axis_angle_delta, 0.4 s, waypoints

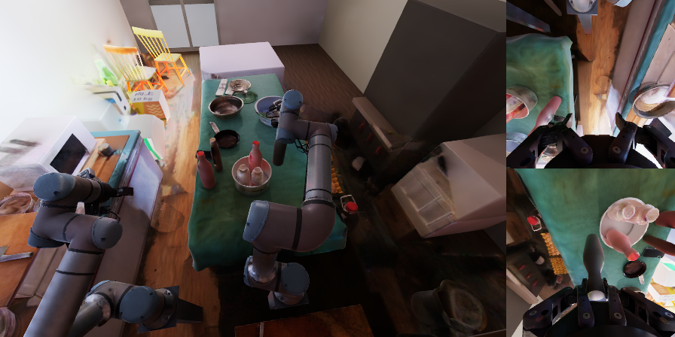R 667 -386 416, 49 -10 -87, 20 98 0, 36. L 371 368 399, 46 0 -89, -3 100 -1, 88. Camera -129 -112 1110, 62 -9 -78, -14 -99 0

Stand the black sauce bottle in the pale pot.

right position: -4.2 7.1 0.4; rotation: 0.00 0.00 1.00 13.0; gripper: 0.0
left gripper: 8.8
